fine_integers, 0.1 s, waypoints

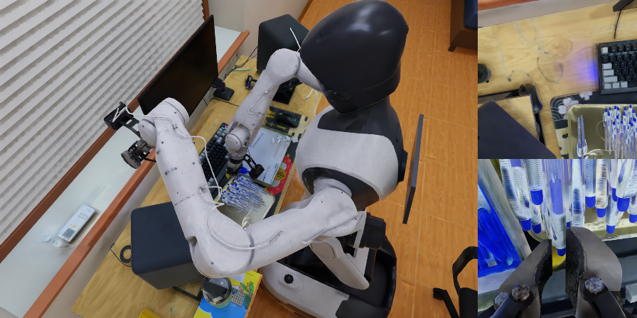R 378 1 25, 2 17 -99, 17 97 17, 8. L 559 243 439, 57 -8 -82, -14 -99 0, 120. Camera 78 581 1132, 24 -50 -83, -91 -42 -1
37792,74,2477,2714,31158,2636,839,55944,24329,43890,29479,-2124,9403,12020

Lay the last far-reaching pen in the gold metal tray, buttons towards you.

38249,527,6142,2640,31128,2716,0,55944,24329,43890,29479,-2124,9403,12020
